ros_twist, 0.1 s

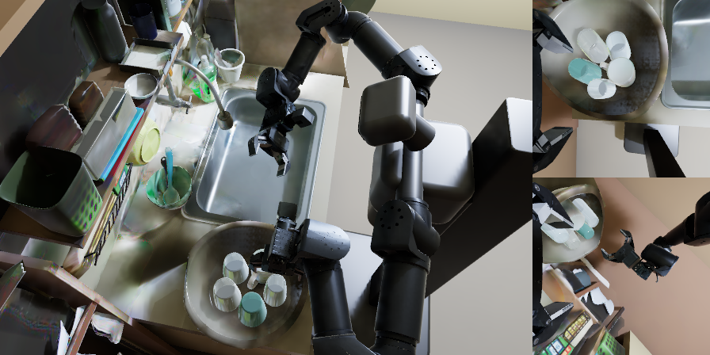R 356 52 418, 0 100 0, 69 0 72, 107. L 271 306 331, 0 4 -100, -100 -2 0, 107. Camera 237 624 1336, 11 -51 -85, -98 -21 0

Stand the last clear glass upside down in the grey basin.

right_twist: {linear: {x: 0.000, y: 0.000, z: 0.000}, angular: {x: 0.00, y: 0.00, z: 0.00}}
right_gripper: {position: 0.107}
left_twist: {linear: {x: 0.006, y: 0.000, z: 0.021}, angular: {x: 0.01, y: -0.03, z: 0.00}}
left_gripper: {position: 0.106}
